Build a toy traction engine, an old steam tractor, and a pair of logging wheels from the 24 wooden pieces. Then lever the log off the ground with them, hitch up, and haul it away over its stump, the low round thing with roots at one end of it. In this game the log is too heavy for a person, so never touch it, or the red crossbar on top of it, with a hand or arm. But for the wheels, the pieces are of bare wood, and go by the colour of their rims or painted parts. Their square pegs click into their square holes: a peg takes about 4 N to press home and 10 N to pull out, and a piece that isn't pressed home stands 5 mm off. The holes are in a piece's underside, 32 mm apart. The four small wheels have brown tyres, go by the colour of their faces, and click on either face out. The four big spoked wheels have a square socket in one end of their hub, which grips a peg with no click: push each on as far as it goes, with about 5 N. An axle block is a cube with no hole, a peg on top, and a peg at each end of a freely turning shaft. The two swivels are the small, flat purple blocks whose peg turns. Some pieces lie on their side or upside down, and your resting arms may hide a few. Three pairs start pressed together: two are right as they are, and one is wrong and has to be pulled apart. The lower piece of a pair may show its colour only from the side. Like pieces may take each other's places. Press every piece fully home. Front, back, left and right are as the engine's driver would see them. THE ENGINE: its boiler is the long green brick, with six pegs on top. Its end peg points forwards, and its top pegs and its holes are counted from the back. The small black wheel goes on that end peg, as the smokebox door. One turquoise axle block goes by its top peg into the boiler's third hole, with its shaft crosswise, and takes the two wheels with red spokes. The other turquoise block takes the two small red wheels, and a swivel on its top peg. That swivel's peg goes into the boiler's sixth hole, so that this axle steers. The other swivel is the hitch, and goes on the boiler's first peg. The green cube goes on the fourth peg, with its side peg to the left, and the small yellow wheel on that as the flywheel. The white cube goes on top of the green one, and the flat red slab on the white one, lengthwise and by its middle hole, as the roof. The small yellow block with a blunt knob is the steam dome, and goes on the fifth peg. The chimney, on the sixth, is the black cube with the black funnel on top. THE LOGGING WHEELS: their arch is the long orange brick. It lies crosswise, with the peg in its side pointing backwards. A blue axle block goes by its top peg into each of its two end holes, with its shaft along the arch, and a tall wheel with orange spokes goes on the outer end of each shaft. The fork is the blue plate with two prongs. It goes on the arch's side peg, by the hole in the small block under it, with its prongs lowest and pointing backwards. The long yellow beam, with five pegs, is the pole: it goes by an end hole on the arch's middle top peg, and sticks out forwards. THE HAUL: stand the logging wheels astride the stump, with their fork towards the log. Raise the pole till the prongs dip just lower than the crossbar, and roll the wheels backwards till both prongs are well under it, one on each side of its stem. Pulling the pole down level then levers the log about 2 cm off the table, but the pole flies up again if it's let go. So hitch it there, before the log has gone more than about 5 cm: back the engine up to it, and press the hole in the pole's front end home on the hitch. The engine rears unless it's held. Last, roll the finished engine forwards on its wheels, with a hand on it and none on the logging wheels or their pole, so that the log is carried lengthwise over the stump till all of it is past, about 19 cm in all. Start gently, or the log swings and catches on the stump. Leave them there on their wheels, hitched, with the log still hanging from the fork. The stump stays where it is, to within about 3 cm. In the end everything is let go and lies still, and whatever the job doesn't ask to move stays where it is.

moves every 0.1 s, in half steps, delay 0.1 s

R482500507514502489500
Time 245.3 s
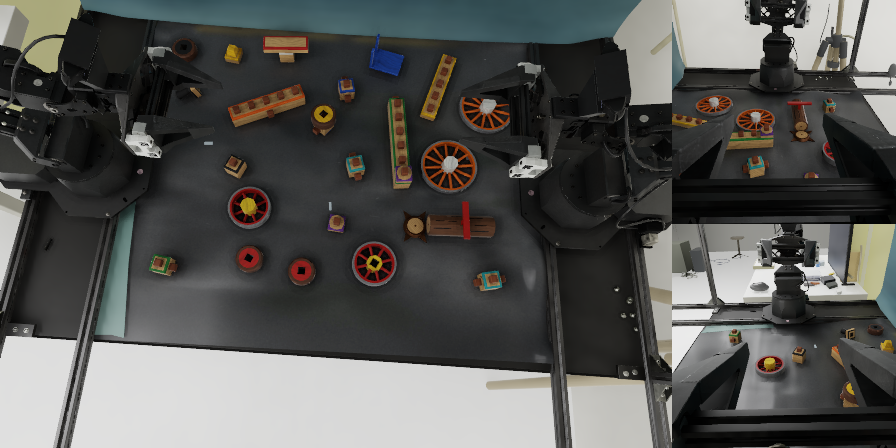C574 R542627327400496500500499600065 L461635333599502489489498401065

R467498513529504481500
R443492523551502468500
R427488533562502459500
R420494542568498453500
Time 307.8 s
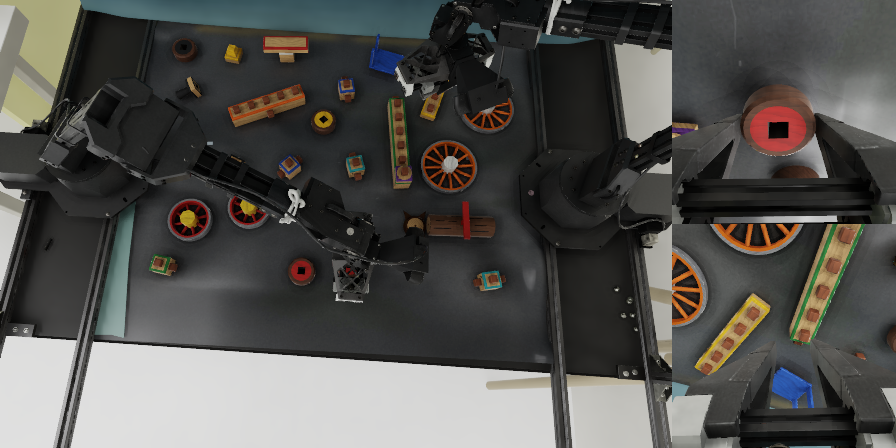C574 R545667362506600501407506465024 L504699290499600496491496400051

L500494498
L500494498
L502494500
hold
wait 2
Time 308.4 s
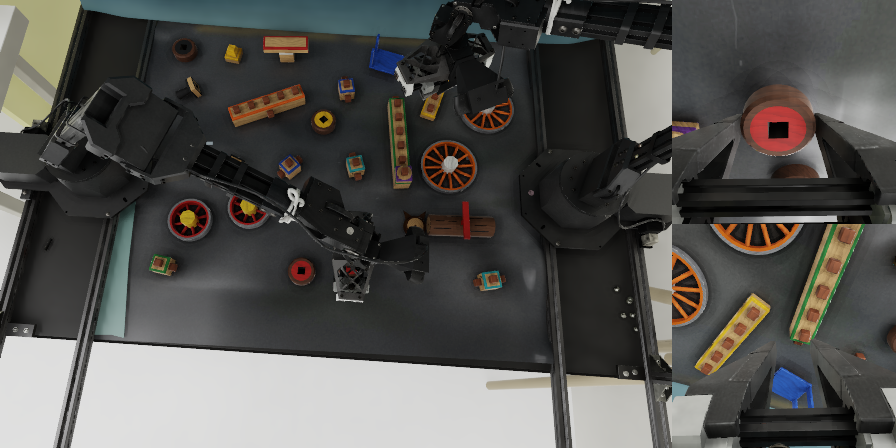C574 R545667362506600501407506465024 L504699290499600496491496400051

L494518498500500502490
L490540500500502504490
L488544501
L488544503
L492530502500500504490
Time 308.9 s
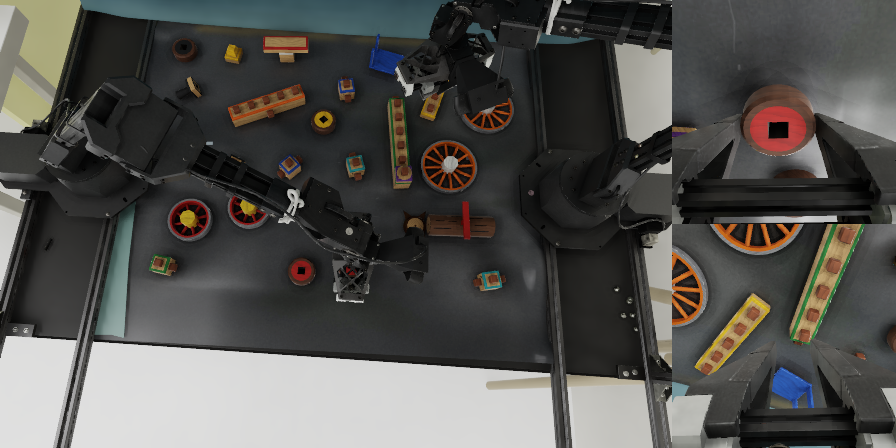C574 R545667362506600501407506465024 L505700290501600495491495401051

L494520500
L492520500502500504514
L494520502502500504514
L494520502502502504512
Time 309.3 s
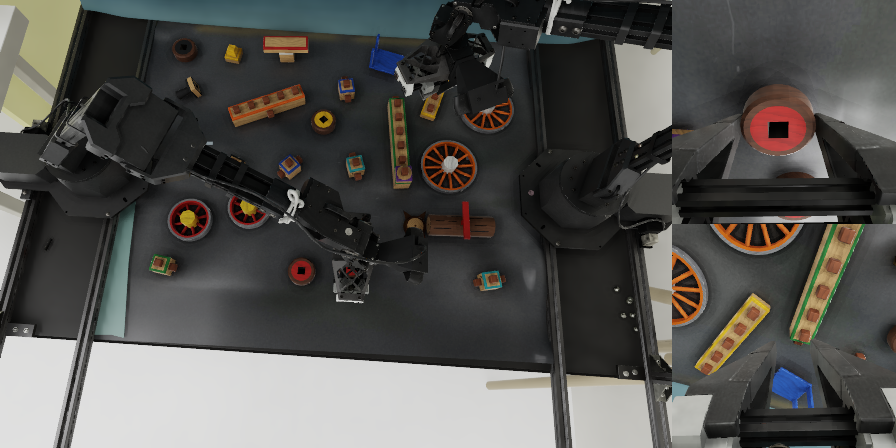C574 R545667362506600501407506465024 L505701290501600495491495401061

L494520502
L492520502
L494518500
L494518502
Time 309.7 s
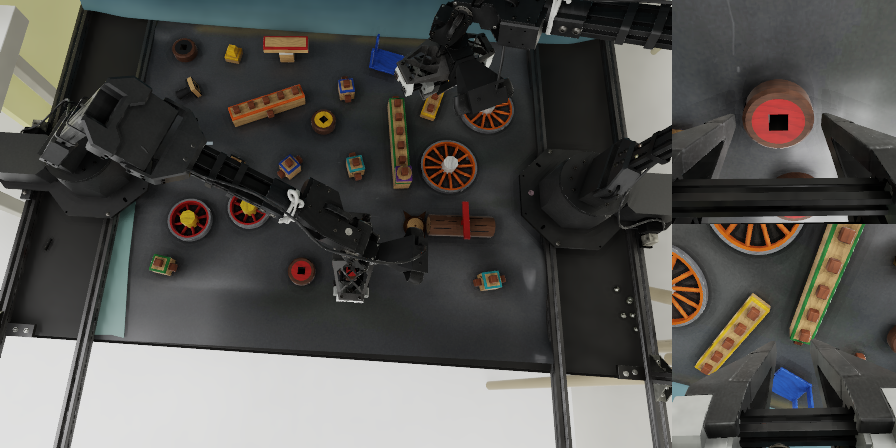C574 R545667362506600501407506465024 L505701290501600495491495401063

L494516500
L496510500
L498478500
L498448500
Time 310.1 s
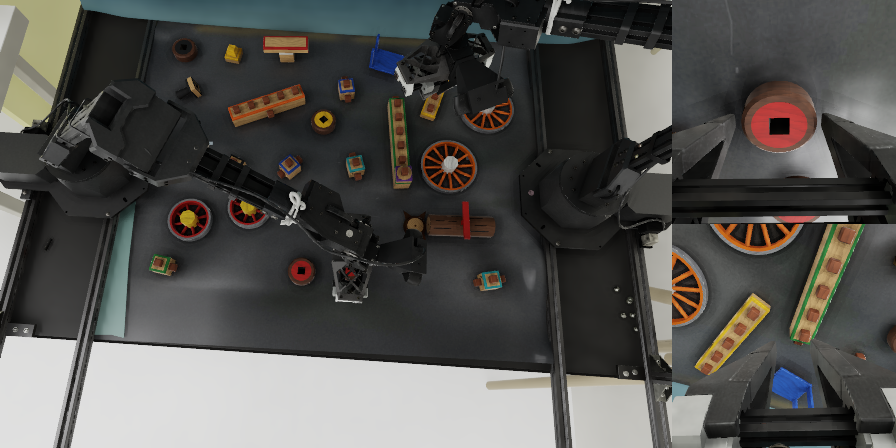C574 R545667362506600501407506465024 L504702290499600496491496400063

R473502485500484500531 L483414487500504498500
R447506472498470500531 L469388477498506494500
R409510444500450500518 L430378461496514494500
R386512423500438502500 L394388453498520496500
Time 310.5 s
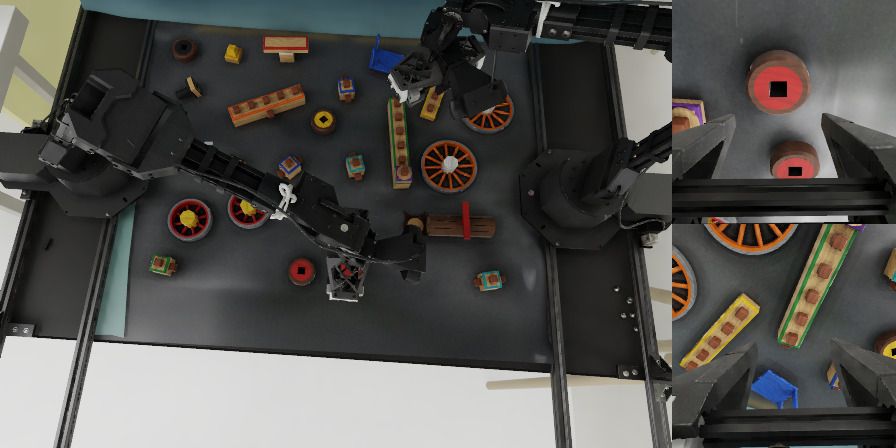C574 R538668358507600501413507452054 L499689289498600496488496401063

R384518403500432502500 L368402452498524498500
R385522397500430502500 L356414460498524498500
R395524389500432502500 L349430479498524498500
R403524380500434502500 L345440489498524498500
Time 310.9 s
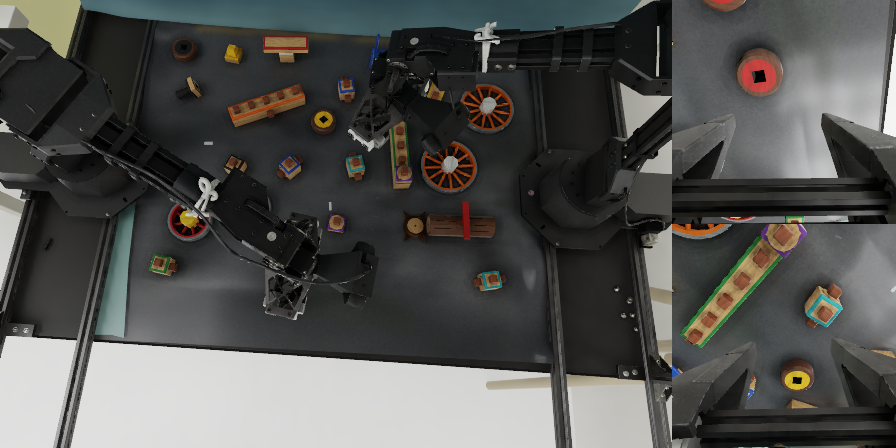C574 R519673341506600504440507420054 L475674282498600496473495404063

R414530374500438502500 L348456503500522498500
R424534371500438504500 L348466513500524500500
R441548388500448504500 L379480517500518500500
R454560410500460504500 L407492518500514500500
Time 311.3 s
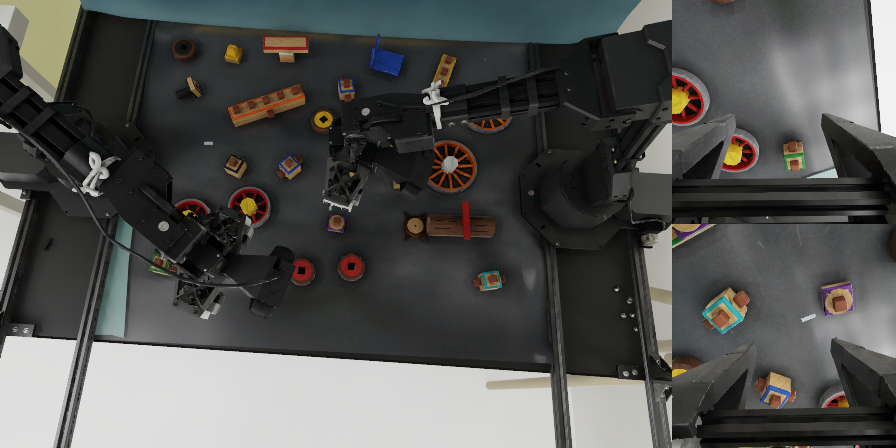C574 R506681319505600506473507404054 L450666283498600496460495409063

R472558449500478504500 L448500512500506500500
R483554477500490504500 L476504507
R492528494 L492504502
R498512498 L498506502
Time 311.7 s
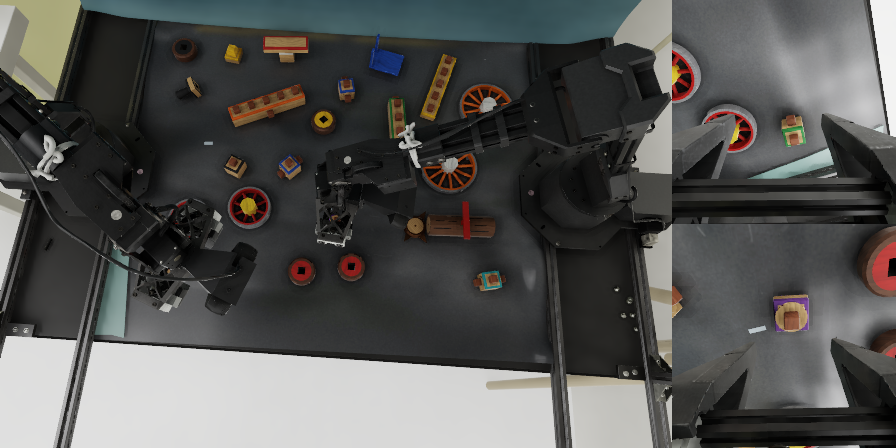C574 R502692313503600506481506402054 L444666285499600495457495410063

L496506500
R500496500 L498506502
R500496500 L498504500
R500496500
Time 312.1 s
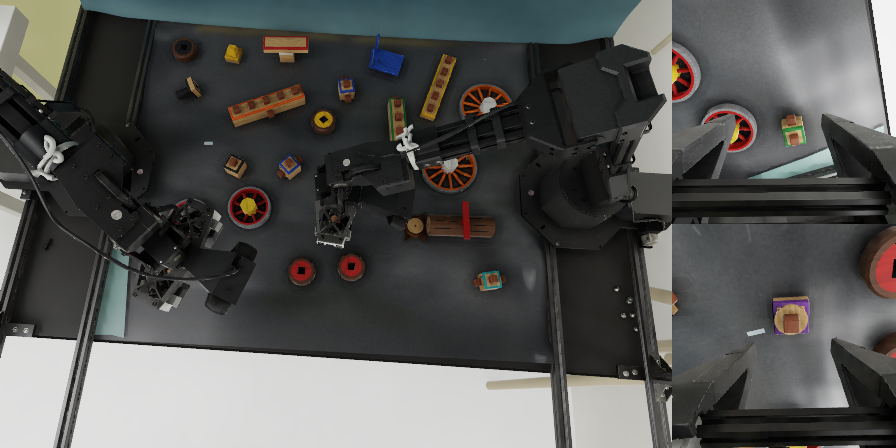C574 R502692313503600506481506402054 L444666285498600495457495410063

R500496500
R500496500
R500496500
R500496500
R500496498
R500494498
R500496500
R498494498
R502520500500498498500
R504544500
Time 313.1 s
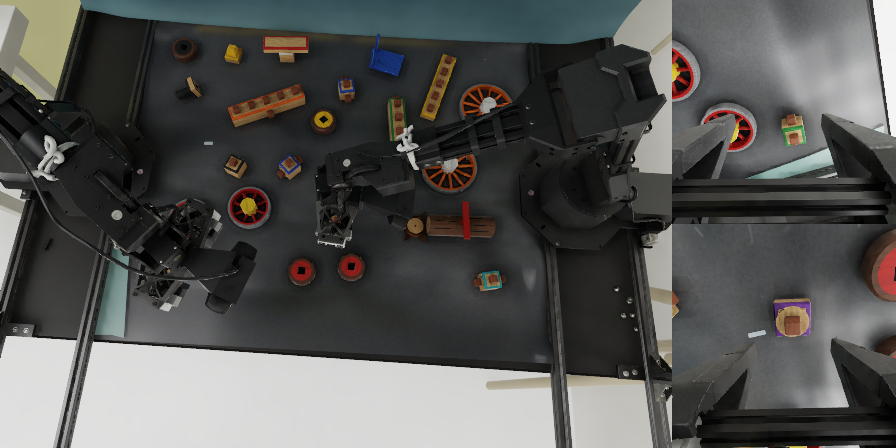C574 R502692313503600506482507402054 L443666285498600496458495410063

R506558500
R506564500
R504552500
R504544500
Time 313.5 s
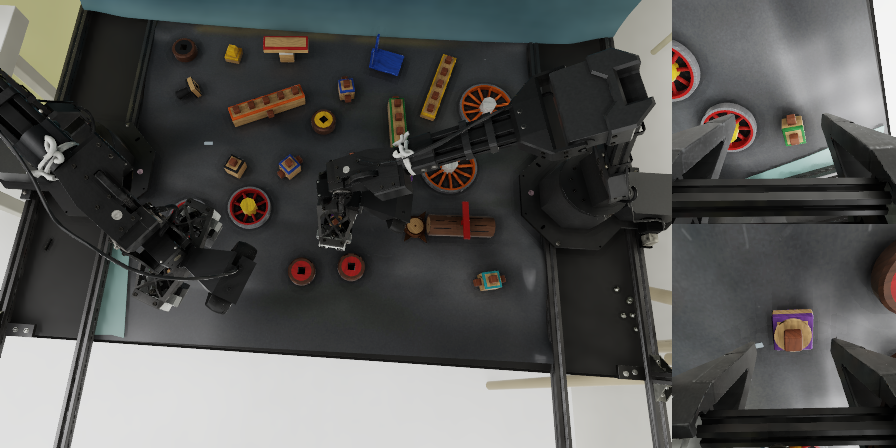C574 R502700313502600506483506402054 L443666285498600496458495410063

R506532500
R506524500
R506518500
R506516500
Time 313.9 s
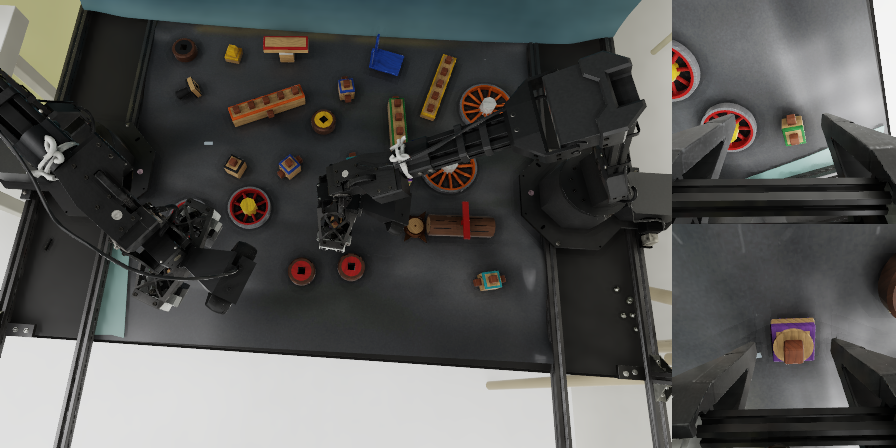C574 R502702313502600506483506402054 L443666285498600496458495410063

R504516500500500496460
R506516500500500494460
R504510500500500496460
R502506500500500498471
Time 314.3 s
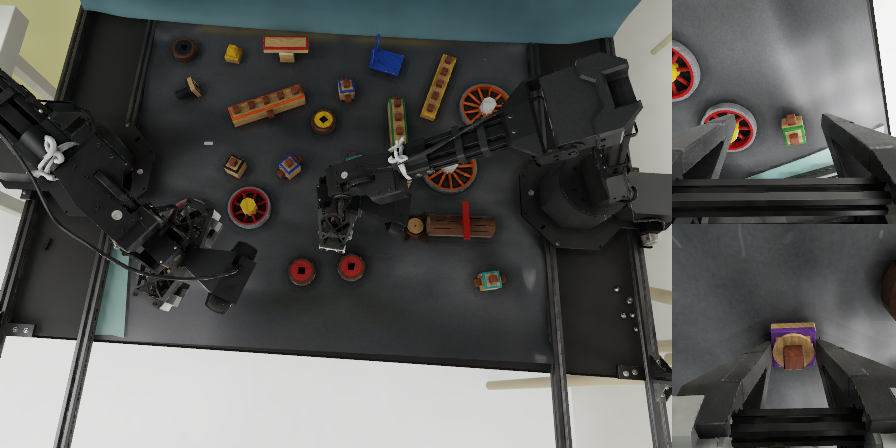C574 R503703313503600506483507402030 L443666285498600496458495410063

R502506500500500498471
R502506500500500498471
R502506500
R504506500
R500500500500500500490
R496492500
R500470496
R502446492500500502490
R521418469498496506490
